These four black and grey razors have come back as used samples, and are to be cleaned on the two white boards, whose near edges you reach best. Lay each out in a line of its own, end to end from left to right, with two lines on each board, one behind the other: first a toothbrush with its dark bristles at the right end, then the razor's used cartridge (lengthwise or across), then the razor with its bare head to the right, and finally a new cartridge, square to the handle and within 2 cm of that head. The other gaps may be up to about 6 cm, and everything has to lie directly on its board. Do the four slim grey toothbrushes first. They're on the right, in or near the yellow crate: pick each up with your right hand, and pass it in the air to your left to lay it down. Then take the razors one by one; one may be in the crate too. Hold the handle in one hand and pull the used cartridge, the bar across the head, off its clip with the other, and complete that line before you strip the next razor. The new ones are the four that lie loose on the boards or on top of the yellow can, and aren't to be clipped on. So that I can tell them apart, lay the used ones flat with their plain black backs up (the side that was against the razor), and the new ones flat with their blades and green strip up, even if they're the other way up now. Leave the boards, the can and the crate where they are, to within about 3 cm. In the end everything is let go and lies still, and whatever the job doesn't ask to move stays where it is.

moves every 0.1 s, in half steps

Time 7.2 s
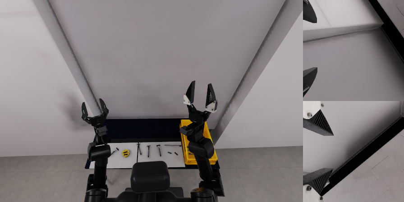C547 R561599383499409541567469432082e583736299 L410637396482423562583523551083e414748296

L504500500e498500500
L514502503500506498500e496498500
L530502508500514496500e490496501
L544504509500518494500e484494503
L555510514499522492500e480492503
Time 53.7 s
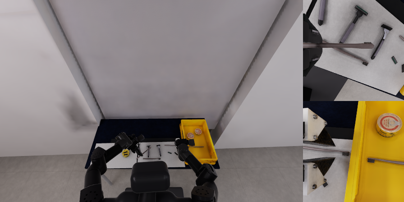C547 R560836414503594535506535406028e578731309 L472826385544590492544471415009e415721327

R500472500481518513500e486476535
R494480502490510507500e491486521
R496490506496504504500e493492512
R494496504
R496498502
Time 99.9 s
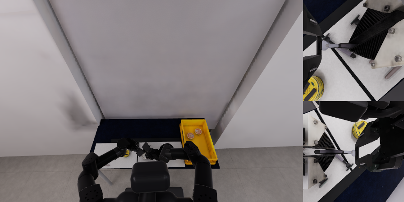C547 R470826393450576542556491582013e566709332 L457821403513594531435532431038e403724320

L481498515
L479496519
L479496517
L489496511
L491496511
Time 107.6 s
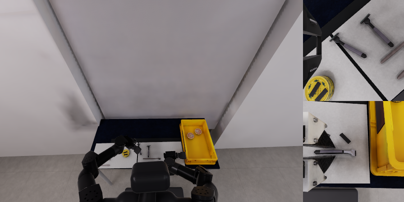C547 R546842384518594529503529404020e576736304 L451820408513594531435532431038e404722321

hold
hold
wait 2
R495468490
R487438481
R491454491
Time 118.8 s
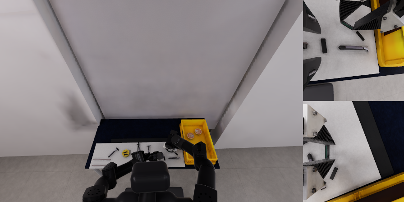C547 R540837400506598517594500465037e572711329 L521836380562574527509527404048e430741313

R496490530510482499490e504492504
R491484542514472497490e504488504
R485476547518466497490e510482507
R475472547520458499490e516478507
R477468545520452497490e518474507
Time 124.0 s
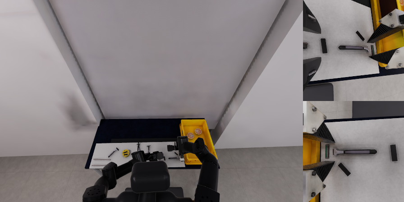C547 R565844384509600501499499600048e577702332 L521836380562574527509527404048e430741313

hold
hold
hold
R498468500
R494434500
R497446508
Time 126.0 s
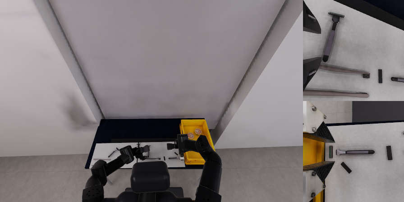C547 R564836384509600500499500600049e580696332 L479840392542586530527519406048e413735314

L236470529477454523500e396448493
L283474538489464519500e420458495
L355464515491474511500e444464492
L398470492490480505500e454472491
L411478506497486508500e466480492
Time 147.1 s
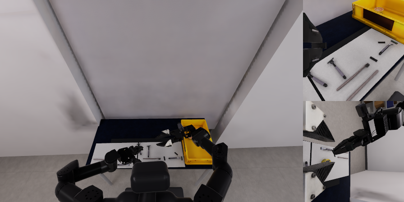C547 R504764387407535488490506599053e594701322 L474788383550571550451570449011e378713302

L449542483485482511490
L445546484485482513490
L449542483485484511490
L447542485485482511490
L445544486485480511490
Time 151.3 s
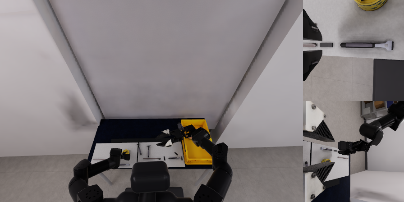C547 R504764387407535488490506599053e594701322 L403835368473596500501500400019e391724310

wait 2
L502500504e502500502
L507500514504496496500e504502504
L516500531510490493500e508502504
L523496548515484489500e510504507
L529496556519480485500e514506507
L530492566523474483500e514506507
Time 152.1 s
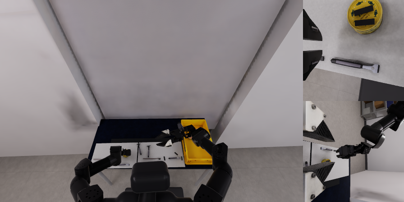C547 R504764387407535488490506599053e594701322 L409835378481598509515512402019e394725311

L530488572525470482500e515508509
L529484578527466480500e517508509
L523482578527462480500e519508509
L519480575525458480500e523510511
L514480569523452479500e525510512
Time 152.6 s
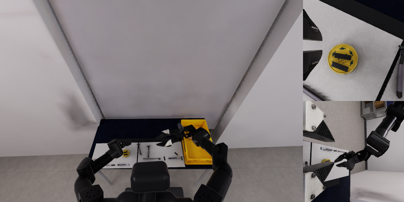C547 R504764387407535488490506599053e594701322 L416830397493596528550528418019e399727314

L506480561521448481500e525510510
L501482548519448483500e523510510
L500488536515448483500e524510508
L499492520509446483500e524510508
L502496506503446482500e524510508
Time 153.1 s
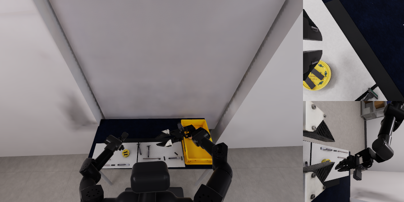C547 R504764387407535488490506599053e594701322 L417827407491592538586526455019e405729316

L502500494499450484500e524510508
L507504482495452486500e524510506
L514506473491454485500e524508506
L520506467487460483500e522508505
L522506463485464485500e520508503
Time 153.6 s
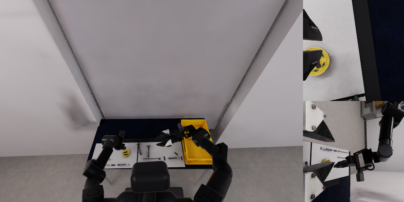C547 R504764387407535488490506599053e594701322 L420827401490596527599512492019e410731317

L526504464485468485500e518508501
L528504464485474487500e514508501
L526502466487478487500e512506499
L526502470489482489500e510506499
L522502475489486491500e508504499
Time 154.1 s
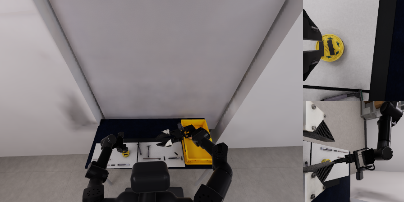C547 R504764387407535488490506599053e594701322 L427827393496599515599503511019e413733317

L515502481492490494500e508502501
L509498491496494496500e504502498
L504500496e502502500
L504500500
hold
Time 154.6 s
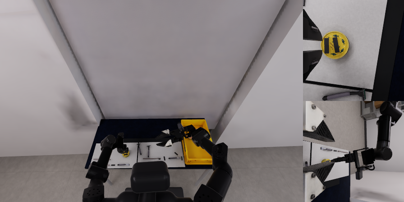C547 R504764387407535488490506599053e594701322 L429828390498599511599500515019e414733317

hold
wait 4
L500514500500500500537
L500526502500498500537
L500530500500500500528
L500528500500500500512
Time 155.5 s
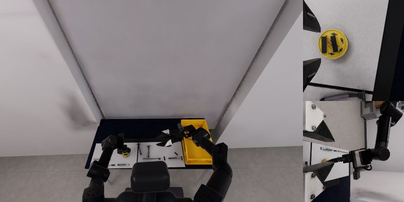C547 R504764387407535488490506599053e594701322 L429832391499599511599500516053e416732319

L498528500
L500528502
L498526502
L498524502
L498514500498500500460
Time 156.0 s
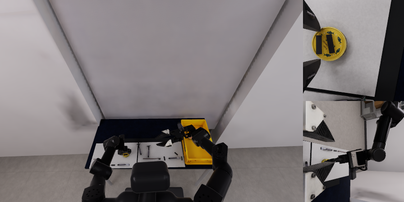C547 R504764387407535488490506599053e594701322 L429838391499599511599500516055e419731321

L498504498498500500460
L498500500500500502460
L500502494500500500463
L498500496500500500463
L498502498500500500463
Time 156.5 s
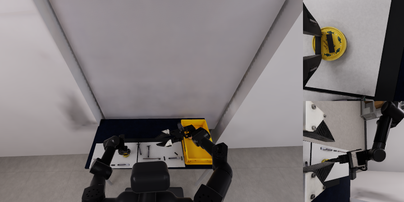C547 R504764387407535488490506599053e594701322 L429838391499599511599500516038e419730322

L498494498
L498486498
L498468500
L500452500
L500468502
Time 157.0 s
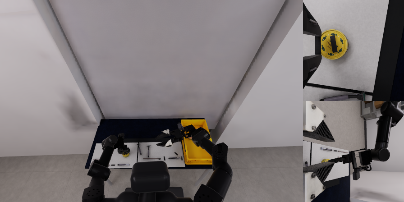C547 R504764387407535488490506599053e594701322 L429832391498599510599500516038e416732319

L500490502
L498502496
hold
hold
L506500498500500496490e498500500
L530498500501502486490e496500500
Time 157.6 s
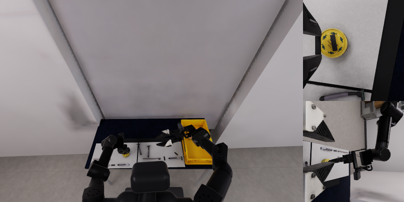C547 R504764387407535488490506599053e594701322 L431831391502599511599497516038e415732319

L560492502502502474490e494500498
L586484501504504464490e490500495
L608470503507504454490e487502491
L622458498506504444490e485502491
L633438492504506438490e485500491
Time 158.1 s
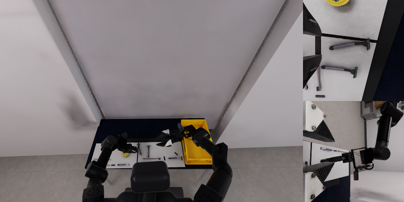C547 R504764387407535488490506599053e594701322 L459822391544589514588454512038e412732317

L631416488504506434490e483500491
L627394486504504430490e481502487
L611380481502502430490e479504485
L596370478502502430490e479502485
L575364481500500432490e481502487
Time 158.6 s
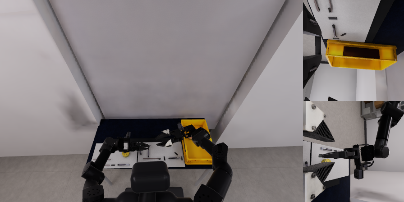C547 R504764387407535488490506599053e594701322 L490789388590541515540409508038e407732314

L551368481500498438490e483502487
L531376484500498442490e483502487
L517392485497498450490e487500491
L507412490497498460490e488500493
L498436494498498472490e492500494
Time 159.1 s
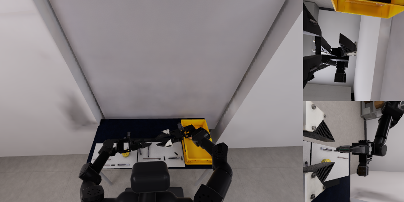C547 R504764387407535488490506599053e594701322 L496760385598497517495401510038e404732312

L498466496499498484490e494500496
L500488498500500494490e498500498
hold
hold
hold
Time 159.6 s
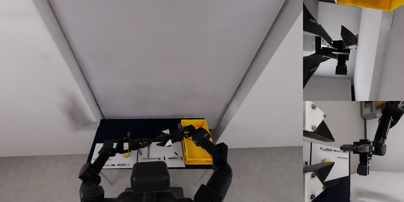C547 R504764387407535488490506599053e594702322 L496755385598490517488401510038e403733311

hold
R491478491495502514500e503512492
R479440481487506541500e501540480
R485440479487508545500e500548474
R499490484491506521500e501530482
R503506490498502506500
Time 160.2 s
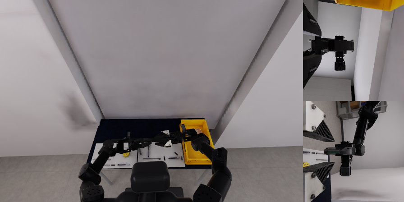C547 R501754385401511490492511599053e594707319 L496755385598490517488401510038e403732311

R502502498
hold
hold
hold
hold
R490502499500500500477
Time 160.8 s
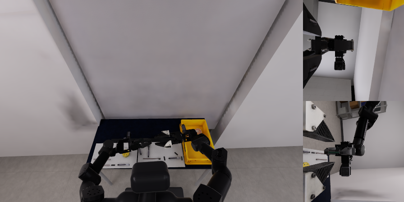C547 R501754385401511491492510599053e594708319 L496755385598490517488401510038e403732311

R480502499500500500477
R474502496500500500482
R476502494498498500491
R484502495
R486502497
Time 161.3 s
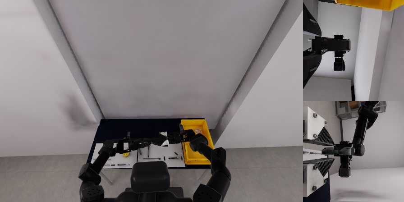C547 R497755384401510491492511599031e593708319 L496755385598490517488401510038e403732311

R488502499
R486502497
R486502497
R486500497
R490500497500500500469
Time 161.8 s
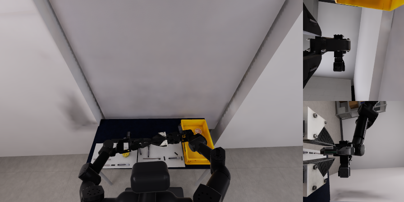C547 R494755384401510491492511599027e593708320 L496755385598490517488401510038e403732311

R496500500500500500469
R498502500500500500478
R498502500500500500491
R500502500500500498490
R500500500500500498490
hold
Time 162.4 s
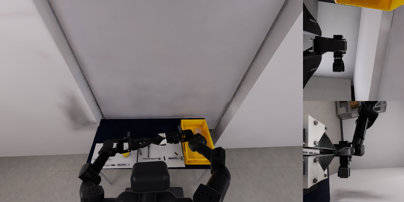C547 R494755384401511491492511599011e593708320 L496755385598490518488401510038e403732311

hold
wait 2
L500500498500500500517
L500500498500500500517
L500500500500500500514
L498502502500500500507
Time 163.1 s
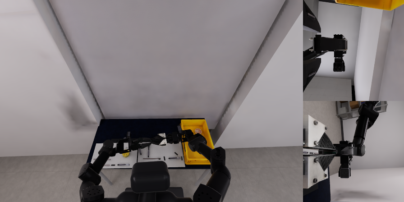C547 R494755384401511490492511599011e593708320 L496755384598490517488401510052e403732311

hold
hold
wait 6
L492502497e494496500
L470502496e482482507
L438506498500502500500e465462512
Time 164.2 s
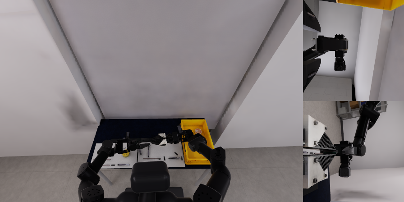C547 R494755384401511490492511599011e593708320 L494755384598489517487401510053e402731312

L412506500e459448517
L400506502e457446513
L404504504500498504500e462454506
L434502504e474470500
L472504500e486486499
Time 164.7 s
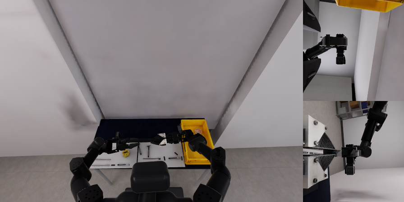C547 R494755384401511490492511599011e593708320 L472755385598489517487401510053e393720315

L496502500
hold
hold
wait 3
R494500504500502502490e500502498
R479498511496510504490e502504496
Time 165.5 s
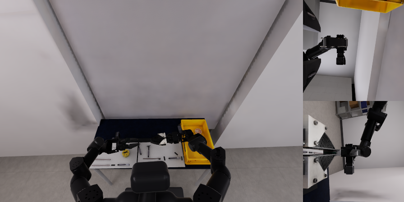C547 R494754384401511491492511599011e593708320 L471755384598490517488401510053e393719315

R461500518490518505490e508504493
R449504515484522505490e511504489
R447510515482524505490e513506487
R451512509482524503490e513506487
R458518501480520501490e513504487
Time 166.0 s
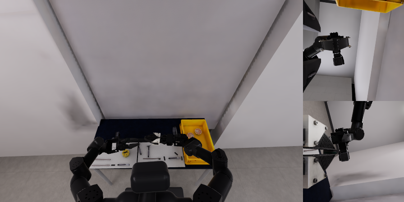C547 R481754391401506513514524596011e596709317 L471755384598490517488401510053e393719315

R468516496484516501490e511504489
R482514495490510499490e506502492
R495512492494504500490e504500496
R500508496
R500506498
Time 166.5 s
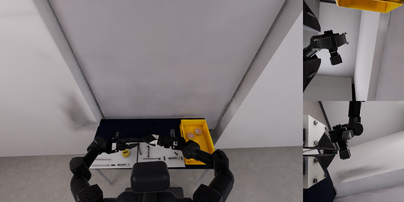C547 R477756390402507519520530593011e597709316 L471755384598490517488401510053e393719315

hold
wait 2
R498506506e496502502
R489518519494506500490e488506505
R474534534486516497490e479514509
R459554542478522495490e469522512
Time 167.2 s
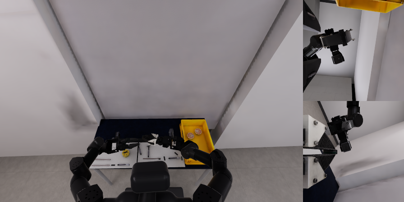C547 R475761397404510528529535589011e594711317 L471755384598490517488401510053e393719315

R449570545474524496490e455528515
R443588544470528494490e443534516
R438612534463530490490e437538514
R431626516459528487490e429540512
R430634496457528483490e423540509
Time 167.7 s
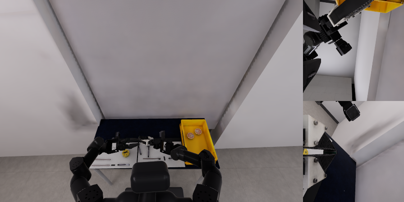C547 R465784409416528546554553566011e582717320 L471755384598490517488401510053e393719315

R428642469455526481490e420538505
R428640441455520479490e418538501
R429634417455516477490e418534497
R432620400457512477490e420530493
R435602386459508477490e424526491
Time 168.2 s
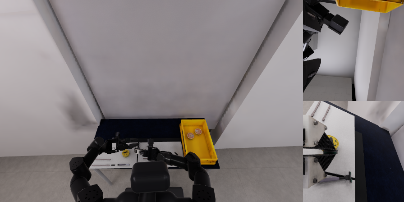C547 R453820396436563544577557529011e564726321 L471755384598490517488401510053e393719315

R443584382463506480490e431522490
R449564389469502482490e439518488
R460548401475498484490e449514489
R469530424483498489490e463510490
R479516453490500493490e476506494
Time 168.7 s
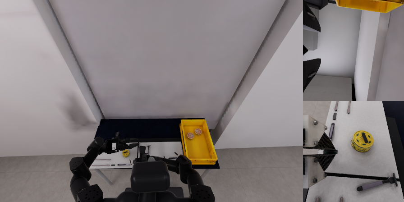C547 R444836372450582527587548513011e551730318 L471755384598490517488401510053e393719315

R487506477e488502497
R494502494
hold
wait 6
R500510498498494504490
R500520498497490510490
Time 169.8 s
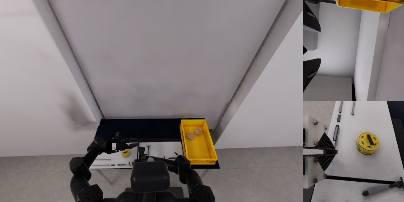C547 R442838369448582523585551514011e548730318 L471755384598490517488401510053e393719315

R508526504497492510490
R508526506497492508490
R504516504500494504514
R502504506500498500511
R498498502500500500508
